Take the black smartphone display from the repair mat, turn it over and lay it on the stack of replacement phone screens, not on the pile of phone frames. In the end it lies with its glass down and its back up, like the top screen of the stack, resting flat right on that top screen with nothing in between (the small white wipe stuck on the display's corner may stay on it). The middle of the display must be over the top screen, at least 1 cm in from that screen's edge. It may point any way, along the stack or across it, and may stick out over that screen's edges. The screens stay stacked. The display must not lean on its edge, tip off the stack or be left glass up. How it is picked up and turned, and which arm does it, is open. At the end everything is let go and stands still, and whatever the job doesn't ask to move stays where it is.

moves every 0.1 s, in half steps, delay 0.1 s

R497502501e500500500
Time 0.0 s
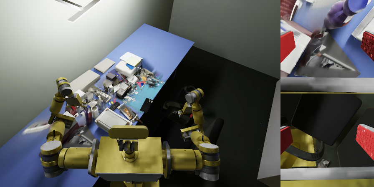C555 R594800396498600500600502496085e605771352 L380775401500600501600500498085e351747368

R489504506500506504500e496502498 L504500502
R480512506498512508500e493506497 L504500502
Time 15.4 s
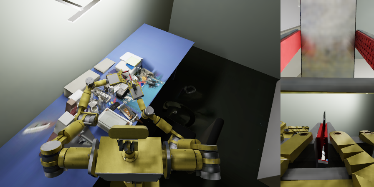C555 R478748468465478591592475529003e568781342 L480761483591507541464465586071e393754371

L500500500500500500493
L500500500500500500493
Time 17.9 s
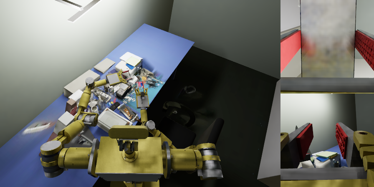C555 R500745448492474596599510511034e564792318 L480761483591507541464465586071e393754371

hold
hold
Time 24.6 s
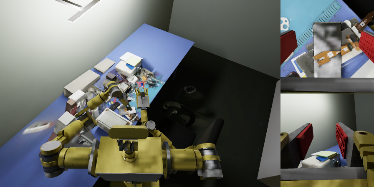C555 R501745447492474596599511511034e564793318 L479802425534594507518501402082e395748376

hold
hold
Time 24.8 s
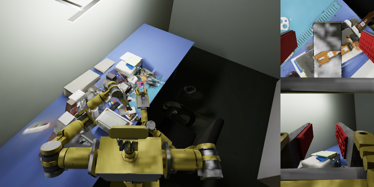C555 R501745447492474596599511511034e564793318 L479802425534594507518500402082e395748376

hold
hold
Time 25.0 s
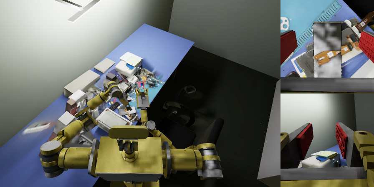C555 R501745447492474596599511511034e564793318 L479802425534594507518500402082e395748376

hold
hold
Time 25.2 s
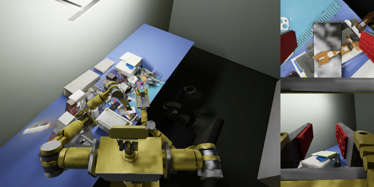C555 R501745447492474596599511511034e564793318 L479802425534594507518500402082e395748376

hold
hold
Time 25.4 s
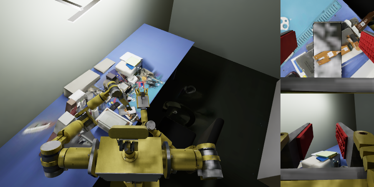C555 R501745447492474596599511511034e564793318 L479802425534594507518500402082e395748376

hold
hold
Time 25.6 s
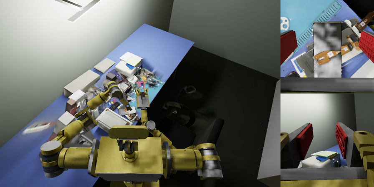C555 R501745447492474596599511511034e564793318 L479802425534594507518500402082e395748376

hold
hold
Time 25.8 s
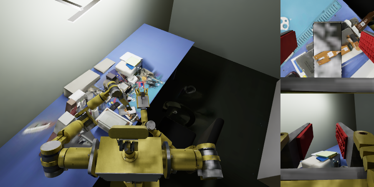C555 R501745447492474596599511511034e564793318 L479802425534594507518500402082e395748376

done
